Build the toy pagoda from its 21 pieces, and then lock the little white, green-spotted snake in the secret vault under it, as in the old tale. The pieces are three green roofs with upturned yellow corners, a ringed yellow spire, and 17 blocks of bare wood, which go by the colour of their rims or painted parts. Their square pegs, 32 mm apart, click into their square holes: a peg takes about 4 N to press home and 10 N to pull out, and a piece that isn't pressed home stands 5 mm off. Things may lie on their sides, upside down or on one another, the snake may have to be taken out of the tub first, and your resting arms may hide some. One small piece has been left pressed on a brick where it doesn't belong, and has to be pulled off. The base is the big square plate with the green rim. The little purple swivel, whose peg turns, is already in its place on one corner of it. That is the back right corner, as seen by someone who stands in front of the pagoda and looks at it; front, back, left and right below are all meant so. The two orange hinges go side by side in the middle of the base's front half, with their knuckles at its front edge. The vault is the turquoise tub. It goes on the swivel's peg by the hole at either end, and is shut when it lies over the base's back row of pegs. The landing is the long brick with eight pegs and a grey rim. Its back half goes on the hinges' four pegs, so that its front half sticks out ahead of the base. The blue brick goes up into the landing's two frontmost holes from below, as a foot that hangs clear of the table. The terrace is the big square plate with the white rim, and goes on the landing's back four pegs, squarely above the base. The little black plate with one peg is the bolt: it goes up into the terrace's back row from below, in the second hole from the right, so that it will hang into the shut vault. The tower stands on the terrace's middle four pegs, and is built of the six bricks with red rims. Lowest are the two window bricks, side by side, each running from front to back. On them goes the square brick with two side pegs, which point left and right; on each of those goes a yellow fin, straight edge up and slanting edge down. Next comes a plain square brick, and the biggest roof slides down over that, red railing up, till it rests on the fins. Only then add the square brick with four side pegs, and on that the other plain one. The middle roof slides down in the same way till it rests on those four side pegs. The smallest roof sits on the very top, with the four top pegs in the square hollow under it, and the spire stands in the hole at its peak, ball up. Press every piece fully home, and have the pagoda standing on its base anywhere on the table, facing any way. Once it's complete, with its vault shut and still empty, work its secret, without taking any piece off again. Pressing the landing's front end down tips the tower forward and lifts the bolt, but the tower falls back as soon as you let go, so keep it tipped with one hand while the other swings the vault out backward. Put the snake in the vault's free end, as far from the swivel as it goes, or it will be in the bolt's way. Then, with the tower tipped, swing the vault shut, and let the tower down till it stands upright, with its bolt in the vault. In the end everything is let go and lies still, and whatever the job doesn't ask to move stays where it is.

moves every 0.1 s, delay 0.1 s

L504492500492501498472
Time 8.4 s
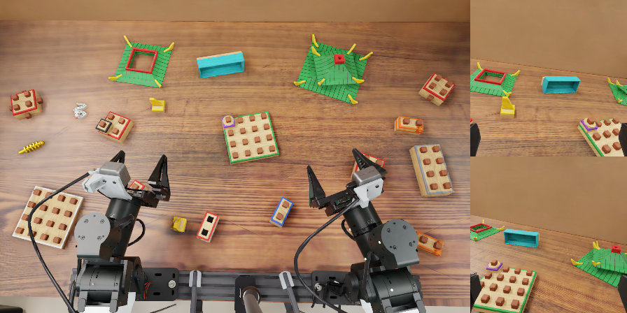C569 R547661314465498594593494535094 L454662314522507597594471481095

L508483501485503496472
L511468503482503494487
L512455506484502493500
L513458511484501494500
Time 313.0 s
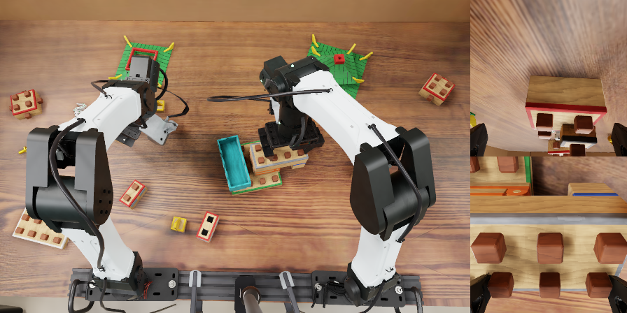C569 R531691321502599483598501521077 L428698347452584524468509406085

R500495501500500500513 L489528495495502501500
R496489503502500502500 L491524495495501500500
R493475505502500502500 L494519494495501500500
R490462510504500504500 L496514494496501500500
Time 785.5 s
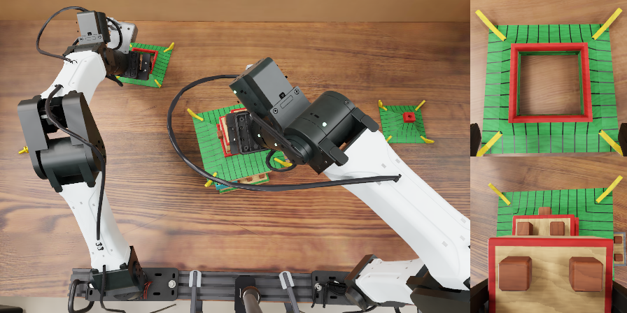C569 R506647320472584546595516528063 L432695393512584554599496485094

R499493499
R499493499
R499493499
R499494500
R500495500
R500497500
hold
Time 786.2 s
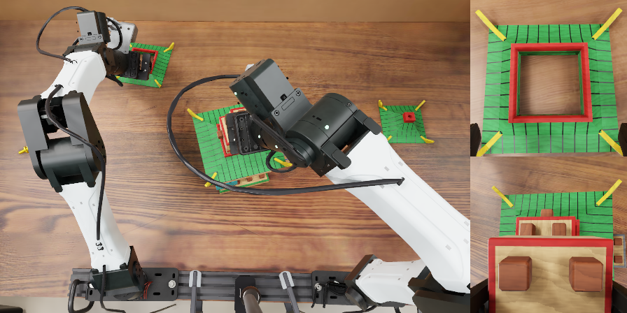C569 R506646320472583548595516528063 L432695393512584554599496485094

hold
R497501504
R494504507
R493506509
R493509510
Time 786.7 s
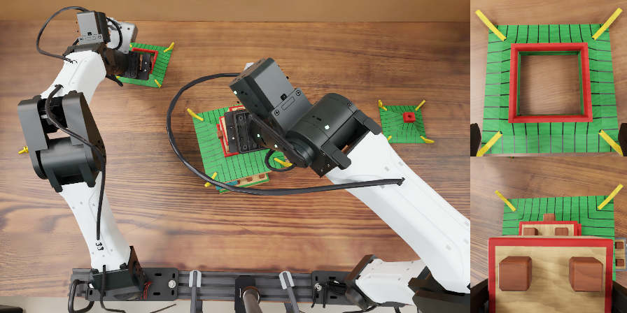C569 R505645321470582549594517528063 L432695393512584554599496485094

R494511509
R495512508
R495512508
R495514508
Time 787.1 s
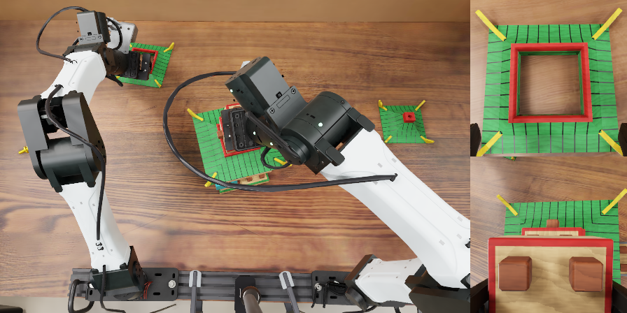C569 R503646322470581550594517528063 L432695393512584554599496485094

R496516507
R498516505497500498490
R499514504497500498490
R500512503497500498490
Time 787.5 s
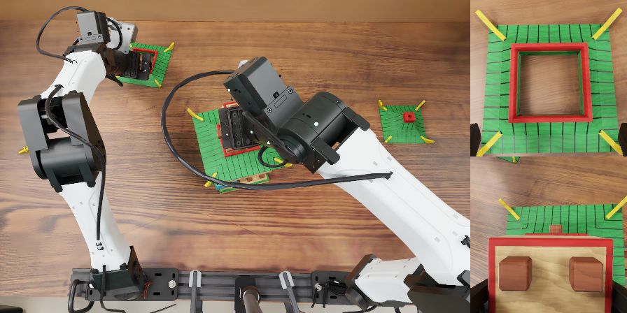C569 R502647323470581550594518528063 L432695393512584554599496485094

R499511503497500498490
R499511503497499498490
R499511503497499498490
R499511502497499498490
R499511502497499498490
R499511502497499498490
R499511502497499498490
R499511502497499498490
R499510502
R500507502
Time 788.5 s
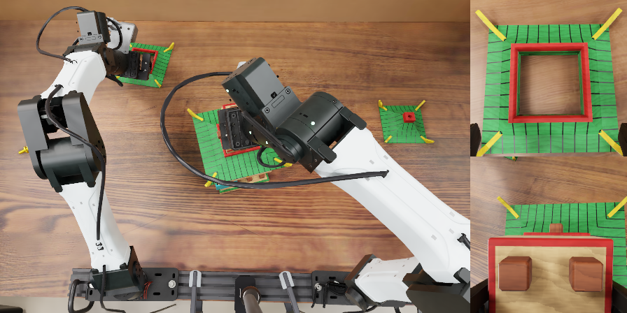C569 R502648323470582549594517529063 L432695393512584554599496485094

R500503502
hold
hold
hold
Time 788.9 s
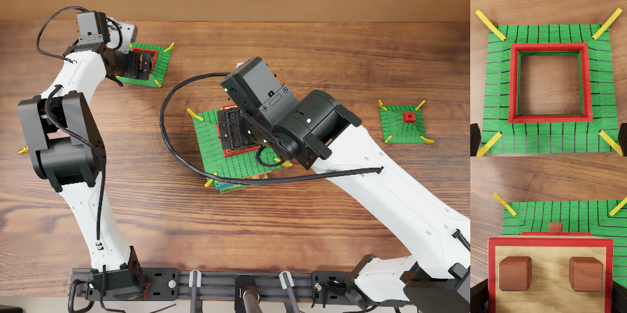C569 R502650324470583548594517529063 L432695393512584554599496485094

hold
R501501501
R501502501
R501504501
R501504501
R501502500
R501502500
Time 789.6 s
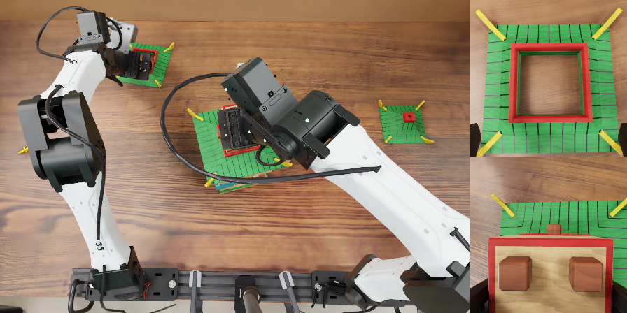C569 R502651325470583548594517529063 L432695393512584554599496485094

R502502499
R502502499
R502502498
R502502498
R502502498
R502502498
R502502498
R502502498
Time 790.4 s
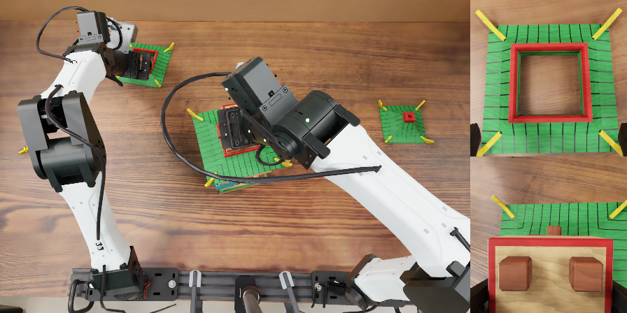C569 R502651325470582548594517529063 L432695393512584554599496485094

R502502498
R502502498
R502502498
R502502499
R501502499
R501501499
R501502498
R501501499
R501501499
R501501499
R501501499
R501501499
R501501499
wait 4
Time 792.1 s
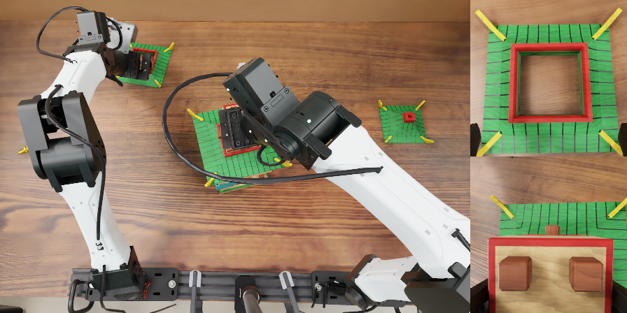C569 R502651325470582548594517529063 L433695393512584554599496485094

hold
R497501500
R495500501
R494499501
R493497501501501501490
R492495502
R493494503502501502490
R493494503
R493494503
R493494503
R493494503
R493494503
R493494503
R493494503
R494494502
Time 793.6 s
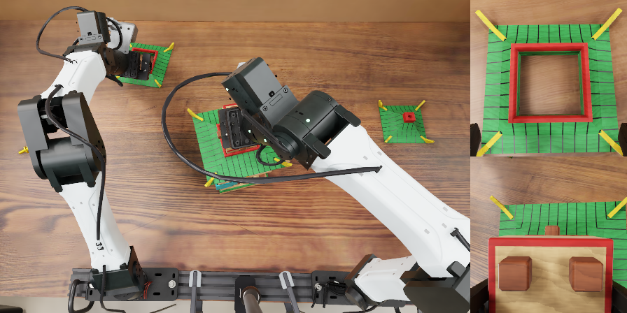C569 R502651325471582549594517528063 L433695393512584554599496485094

R495495501
R497494501
R497493501
R497493501
R497493501
R497493501
R498493501
